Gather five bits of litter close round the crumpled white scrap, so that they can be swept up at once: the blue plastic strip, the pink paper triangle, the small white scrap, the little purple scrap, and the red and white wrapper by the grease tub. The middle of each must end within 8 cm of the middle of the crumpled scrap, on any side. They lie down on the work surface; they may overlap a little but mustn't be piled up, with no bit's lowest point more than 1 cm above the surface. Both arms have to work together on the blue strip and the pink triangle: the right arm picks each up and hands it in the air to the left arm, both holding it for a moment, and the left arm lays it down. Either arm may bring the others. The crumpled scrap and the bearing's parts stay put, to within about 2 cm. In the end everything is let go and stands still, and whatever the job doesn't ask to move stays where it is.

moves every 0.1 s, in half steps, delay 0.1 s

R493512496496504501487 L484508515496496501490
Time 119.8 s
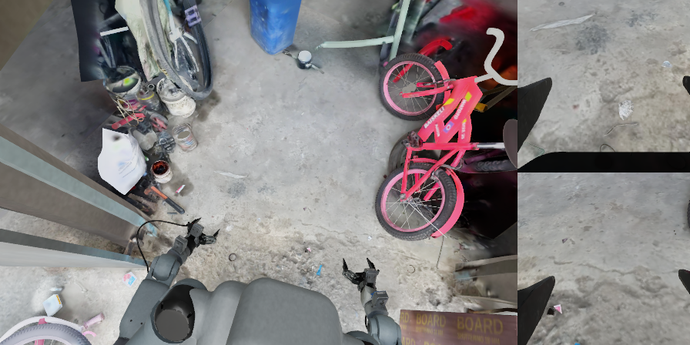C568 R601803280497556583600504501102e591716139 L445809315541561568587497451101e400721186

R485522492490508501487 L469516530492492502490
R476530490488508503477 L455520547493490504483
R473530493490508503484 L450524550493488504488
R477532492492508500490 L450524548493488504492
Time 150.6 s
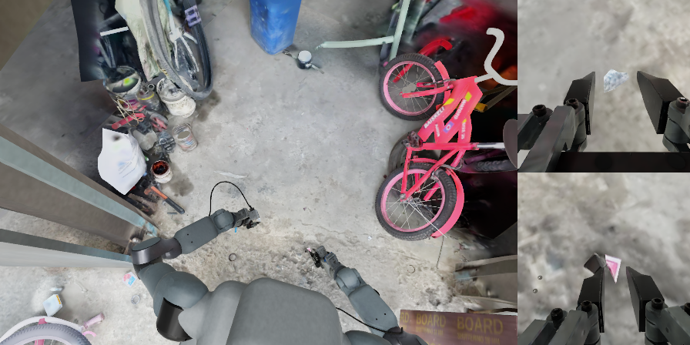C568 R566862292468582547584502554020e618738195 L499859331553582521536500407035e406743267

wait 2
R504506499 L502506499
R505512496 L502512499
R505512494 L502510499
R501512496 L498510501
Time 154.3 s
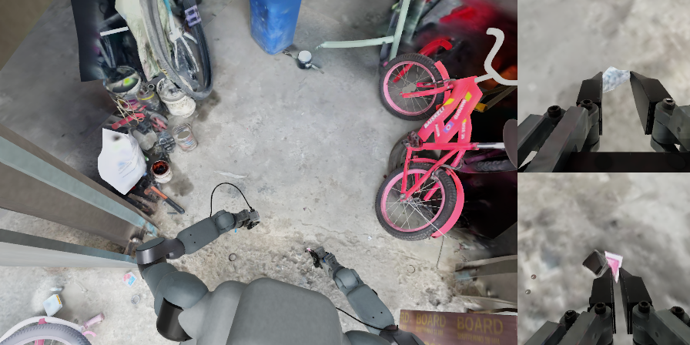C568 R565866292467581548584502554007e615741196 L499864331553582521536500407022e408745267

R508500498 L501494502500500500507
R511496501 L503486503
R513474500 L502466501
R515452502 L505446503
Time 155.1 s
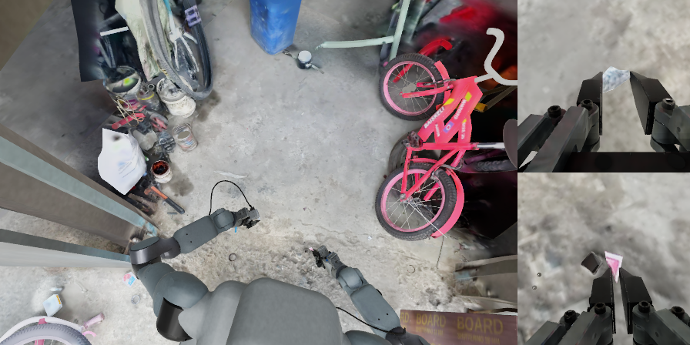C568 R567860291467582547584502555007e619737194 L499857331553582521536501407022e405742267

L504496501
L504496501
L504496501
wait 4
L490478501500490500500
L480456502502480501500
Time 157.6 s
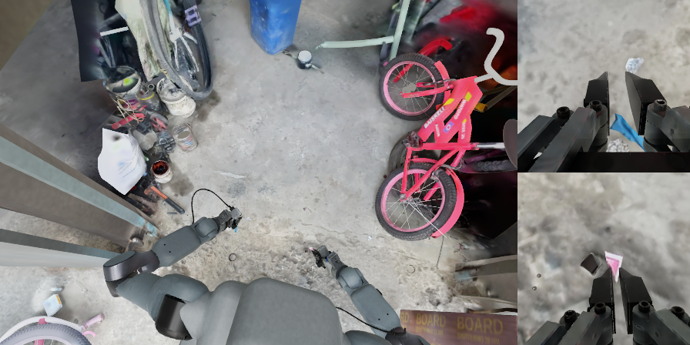C568 R567860292467582547584502554007e619737194 L475849333543582538564503423015e390734255

hold
hold
L500500500500500500507
hold
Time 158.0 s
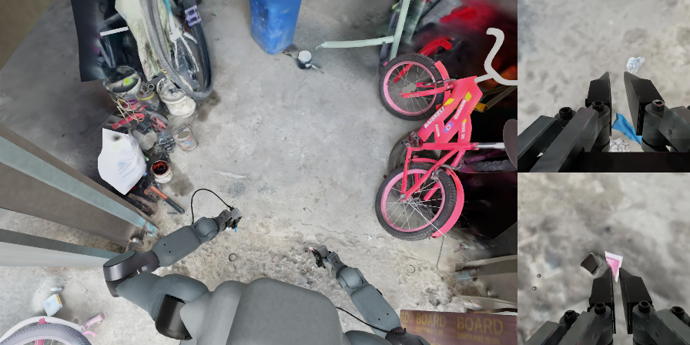C568 R567860292467582547584502554007e619737194 L475849333543582538564503423012e390734255

L504502499
L506506500500500500507
L512508499500512500514
L516510499500524500505
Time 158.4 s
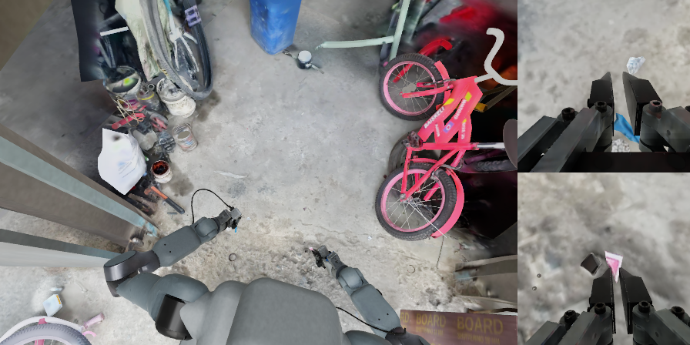C568 R567860292467582547584502554007e619737194 L475849333543582538564503423010e391734255

L513512502501530502510
L509516503501536502505
L513518502501538502510
L512520505501536502507
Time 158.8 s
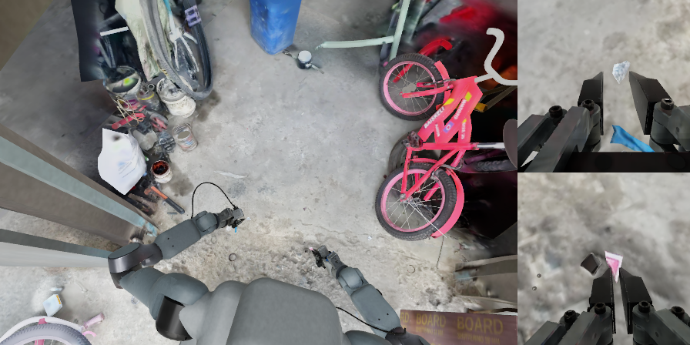C568 R567860292467582547584502554007e619737194 L480852332551582526542503409022e393734262

L520520503500534500505
L516522504500530500500
L511520503501524502500
L503512503499512502500
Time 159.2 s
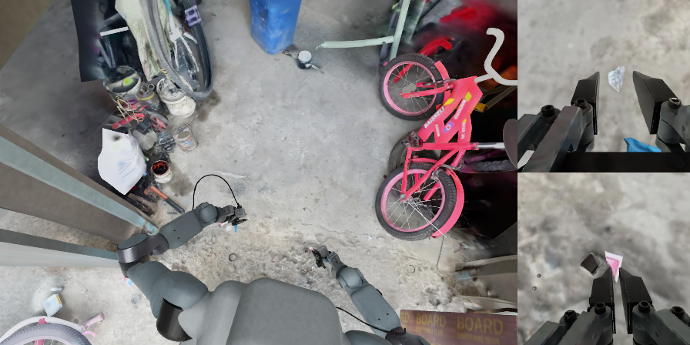C568 R567860292467582547584502554007e619737194 L483855333556582514519503402028e398735269

L504510501498510501500
L506512498500514500500
L508516498500516500500
L506516500500516500500
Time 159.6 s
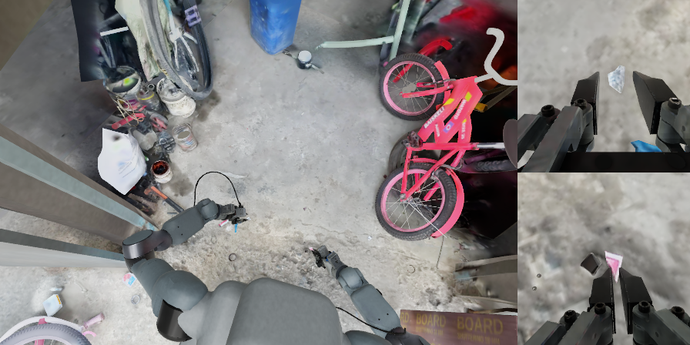C568 R567860292467582547584502554007e619737194 L484858333557582508510503400028e401736272

L505514503500514500500
L502508501501508502500
hold
hold
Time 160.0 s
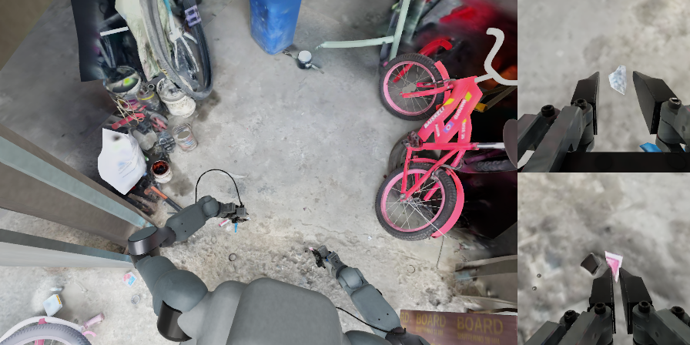C568 R567860292467582547584502554007e619737194 L485859334557582504502503400028e404737275

hold
hold
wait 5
L500506500
L500512500
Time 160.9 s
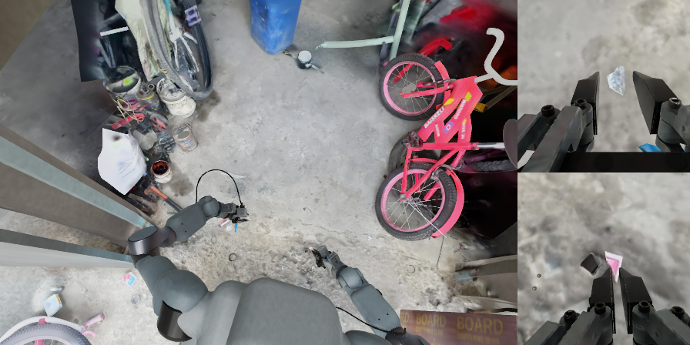C568 R567860292467582547584502554007e619737194 L485860333557582503501503400028e404737275

L499512498
L496512499
L496512501
L498510499
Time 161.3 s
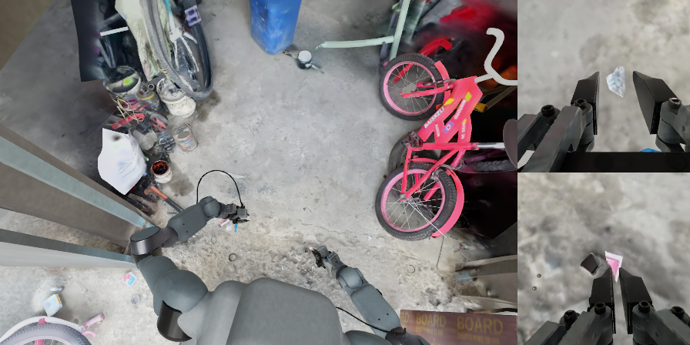C568 R567860292467582547584502554007e619737194 L486862333557582503501503400028e405738275

L498506501
L496506501
L496506501
L496506501
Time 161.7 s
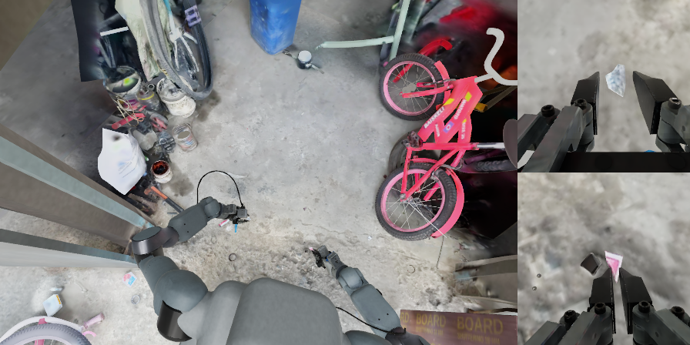C568 R567860292467582547584502554007e619737194 L485863333557582503501503400028e406739275

L498506501
hold
hold
hold
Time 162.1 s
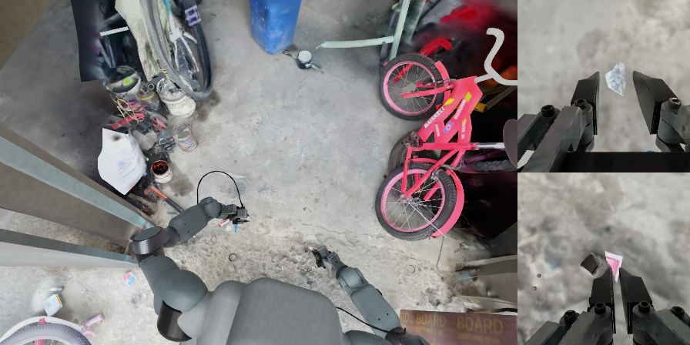C568 R567860292467582547584502554007e619737194 L485864333557582503501503400028e407739275

hold
hold
L498504501
hold
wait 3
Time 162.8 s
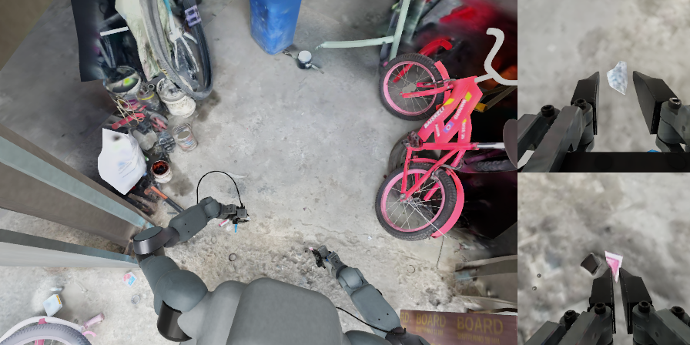C568 R567860292467582547584502554007e619737194 L485864333557582503501503400028e407740276

L499502498
L501504498
L501504498500498500471
L499504496500498500471
L497502497500500500481
L497502497498500501485
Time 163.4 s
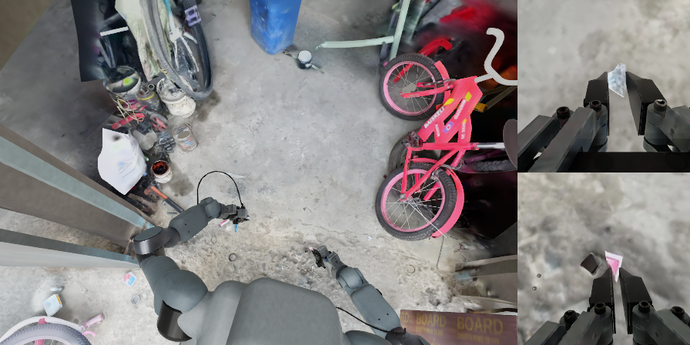C568 R567860292467582547584502554007e619737194 L486864333557582504502503400015e407740275

L497502497498500501485
L497502497500500500485
L498496499
L500488500
L500466500
L503448503
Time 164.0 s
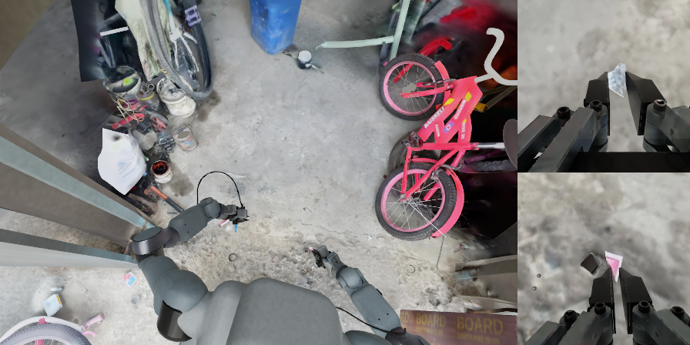C568 R567860292467582547584502554007e619737194 L485863333557582504502503400014e406739275

L506460505
L509480502
L506494500
L502496501
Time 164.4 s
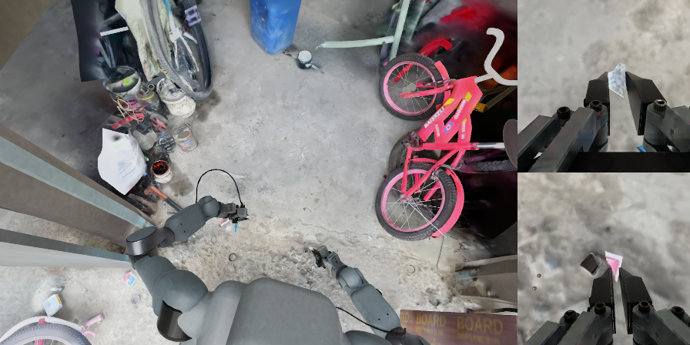C568 R567860292467582547584502554007e619737194 L486858333557582504502503400014e403736275

L502496501
L502496501
L502496501
L501496502
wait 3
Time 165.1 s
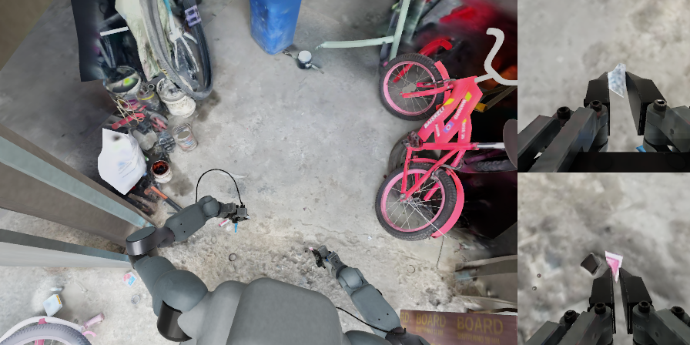C568 R567860292467582547584502554007e619737194 L486857333557582504502503400014e402736275

hold
L494476502499496498490
L488452501501492496490
L461456503502490493490
L445472498502492491490
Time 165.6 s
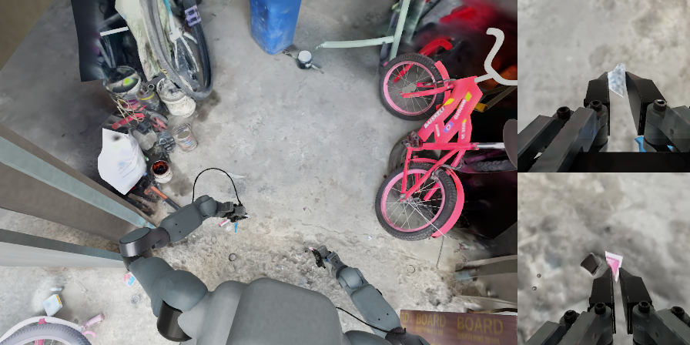C568 R567860292467582547584502554007e619737194 L483851334559581506506503400014e398733273

L434484497501492496490
L435508500501490496490
L442528501502488491490
L447536497499490496490
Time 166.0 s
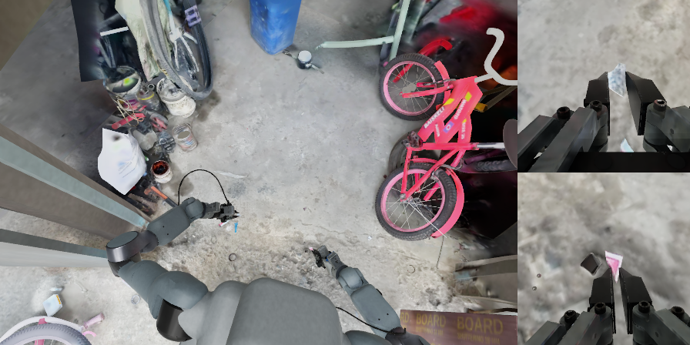C568 R567860292467582547584502554007e619737194 L472849334563577511512504401014e392729269

L460544497499490498490
L476548503500490494490
R498490501500492500500 L480552496499494498490
R494482502500482500500 L482546497
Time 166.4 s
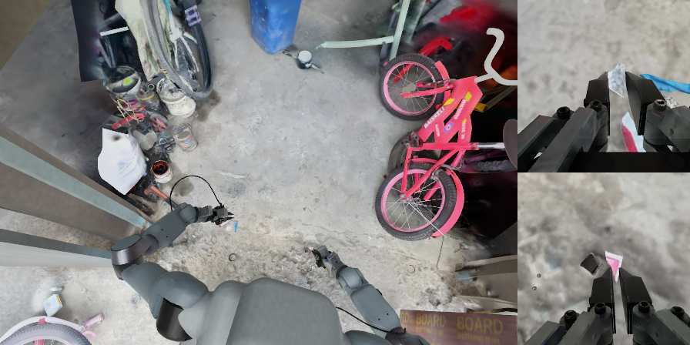C568 R567860291467582546583503555007e619737195 L465857334565574515518504402014e394733267

R486472510502474499500 L492528500e520522496
R475470514502472499500 L498516499
R462468520502470499500 L498506501500498500514
R454470522502470499500 L499504498500500500511
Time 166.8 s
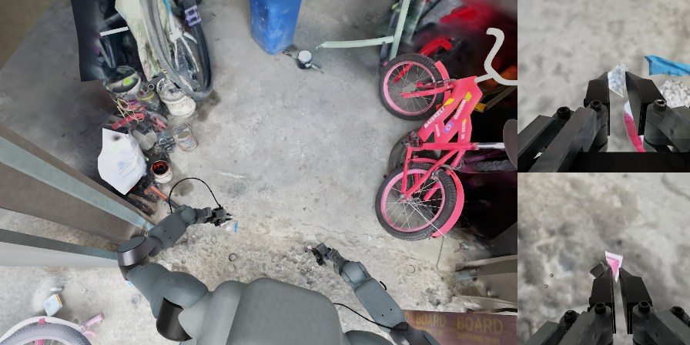C568 R563855293459582540572502569007e622734199 L463862334565575516519504402015e397736266

R447474526502470499500 L510482491500500500509
R441478526501470502500 L517458487
R445482525501474502500 L537450477499504498500
R458488521502480499500 L553456468499506498500
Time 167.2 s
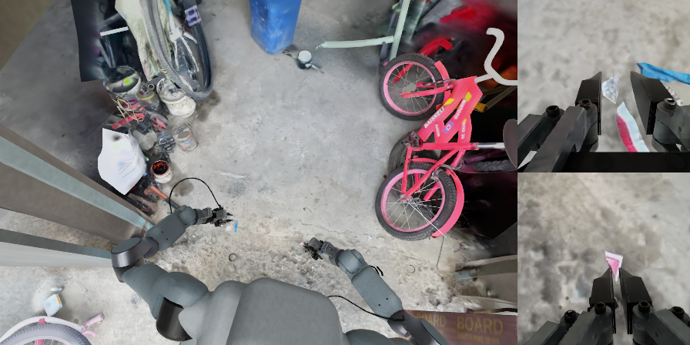C568 R554850296452582532558502582007e622735206 L464858333564575516520504402024e394733265

R461492516500480500500 L563460458499508498500
R475496507500488500500 L539476470
R477496513502488499500 L541484471499506498500
R467496510500484500500 L549488462498506501500
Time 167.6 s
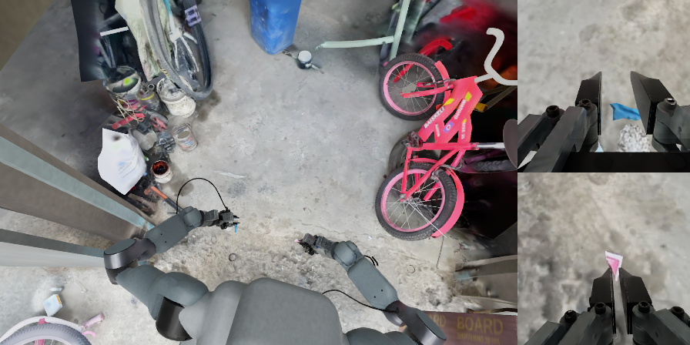C568 R547848300449582526546501589007e621737213 L474850327565574513516503401024e390730264

R457492517501482502500 L564482456498510501500
R472494512502486499500 L547488467498508499500
R476498509502486499500 L548490471499506498505e508514491
R467496508500484500500e483514526 L557492466500508500505e512518490
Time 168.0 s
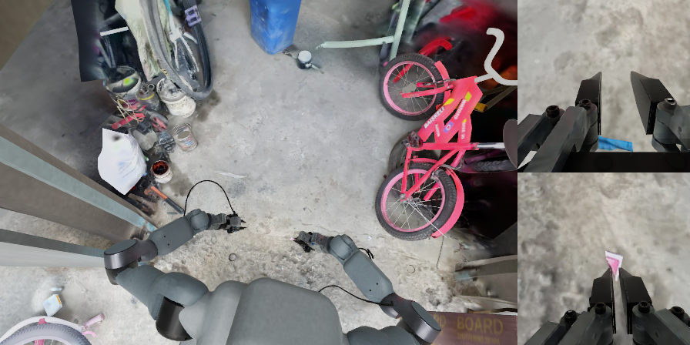C568 R541847302446582520536501593007e619738219 L483848320566575509511502401024e390730263

R456494513500482500500e478516532 L574488459498508499500
R470494513501488502500 L550490473498506499500
R474496512502486499500 L551494475499506498500
R469500507500482500500 L559498472500508500500
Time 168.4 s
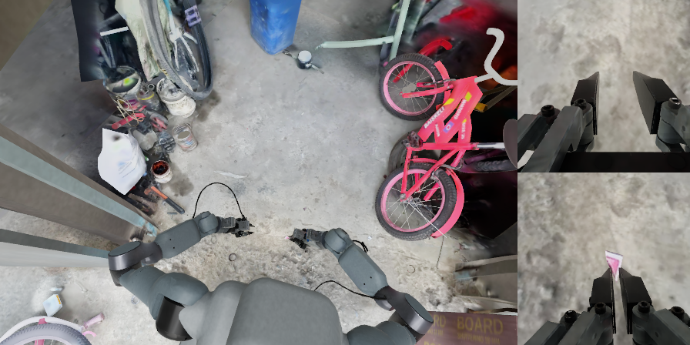C568 R535846304444582515526500597007e616740224 L494846315566575505506501400028e393733262

R457496511501482502500 L573494466498510499500
R474498510502488499500 L554494478499506498500
R478500504500490500500 L542496487500504500500
R477500500500488500500 L538502489498504501500
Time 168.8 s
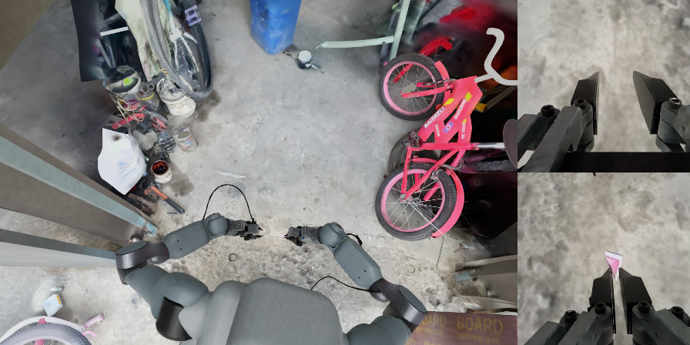C568 R530846305443582510517500599007e614741229 L504845310567574502502501400028e396736263

R478500502500490500500 L543498489499506498500
R482500501500492500500 L531500491
R484500503500492500500 L521504492
R486500502500494500500 L521502492500504500500
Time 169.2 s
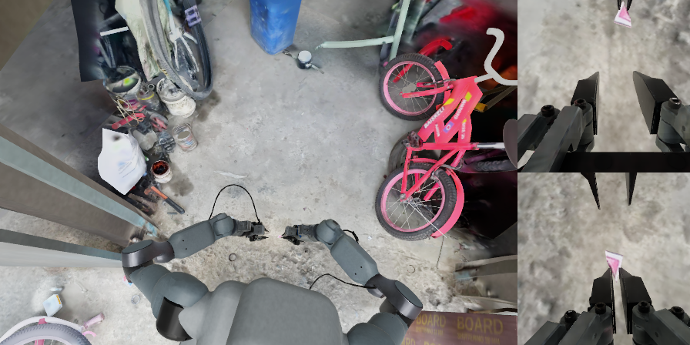C568 R526845305442582506510500599007e611742233 L511845309567574500499500400028e400739265

R490500503502496499500 L519502494
R489500499500494500500 L516502497
R487500500 L515504494
R488500503502496499500 L515502494499502502500
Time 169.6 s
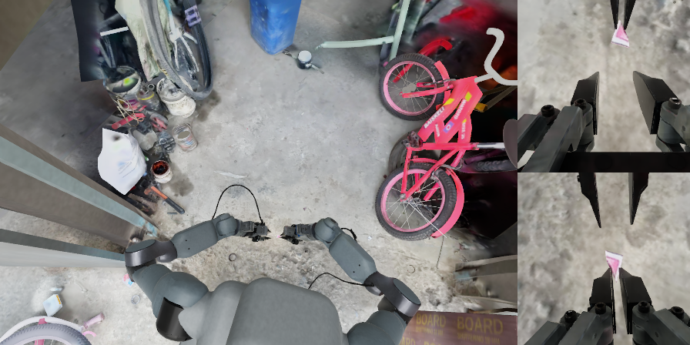C568 R524845306442582504507500600007e611742235 L515845308567574499498501400028e401740265

R494502500 L513502496
R494500500 L508500500e507508494
R494498500 L503502497e504508493
R494498502
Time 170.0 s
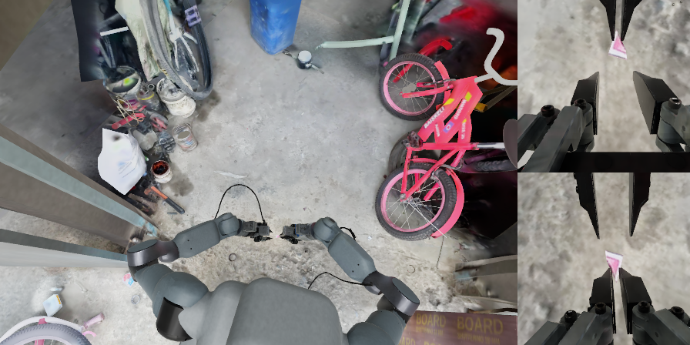C568 R524846306443582504506500600007e610742235 L516845308566575498496500400028e403742265

R496500501
L501502498
hold
hold
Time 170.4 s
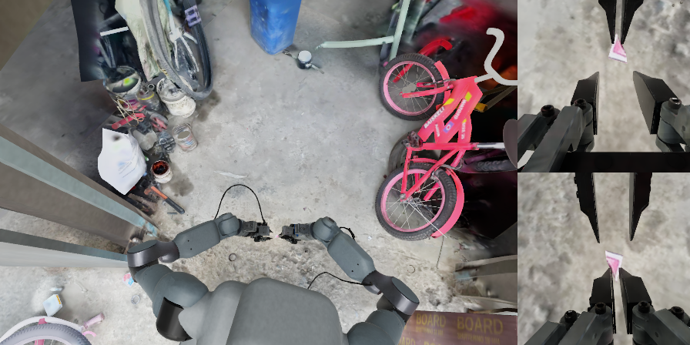C568 R523845306443582504506500600007e610742236 L516845307566575498497500400028e403742265

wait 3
L506502500
L512502499
L516500499
L511500501
L509500502
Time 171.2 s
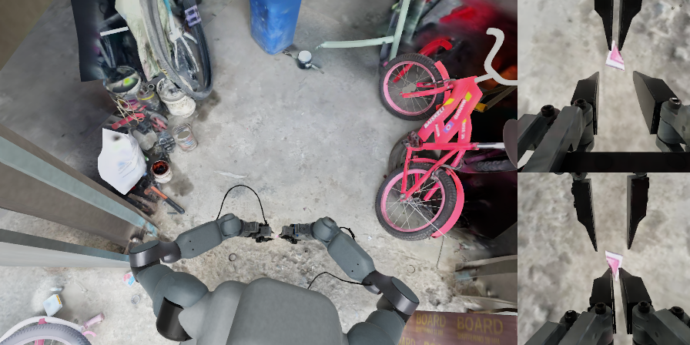C568 R523845306443582504506500600007e610742236 L518845307566575498497500400028e404743265

L510500499
L510500499
L506500500499500498495
L501500502500500500495
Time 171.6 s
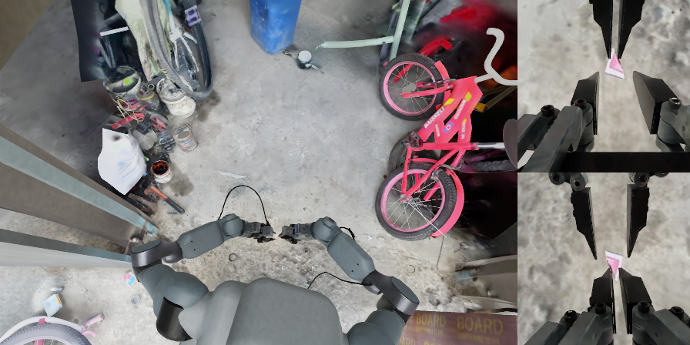C568 R523845306443582504506500600007e610742236 L520845307566575498497500400028e405744265

L499498502500500500494
L501496502502500499494
L502498501502500499494
L500498500500502500494
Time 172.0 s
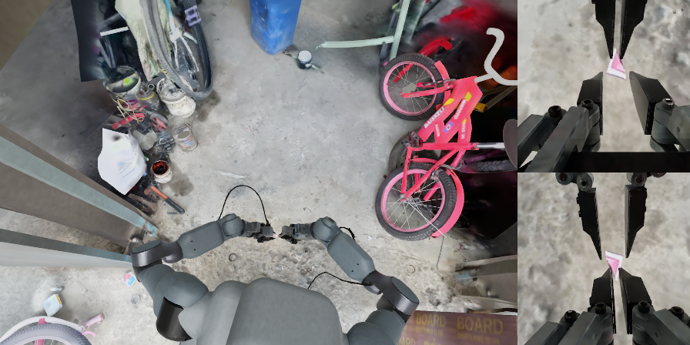C568 R523845306443582504506500600007e610742236 L520845307566575498497500400021e405744265

L498500501500500500494
L499500502500500500494
L498500501500500500494
L498500499500500500494
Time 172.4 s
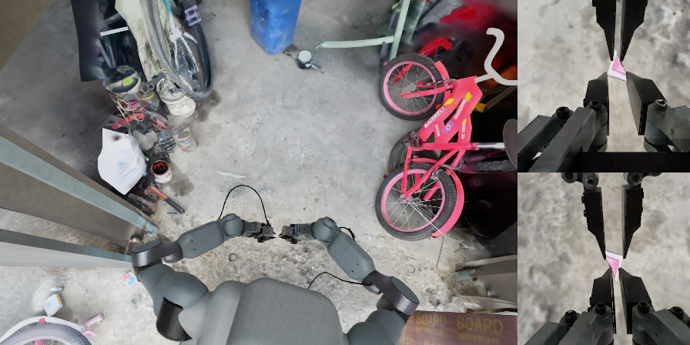C568 R523845306443582504506500600007e610742236 L521845307566575498497500400015e405744265

L499500498500500500495
L500500500500500500495
L500500500500500500507
hold
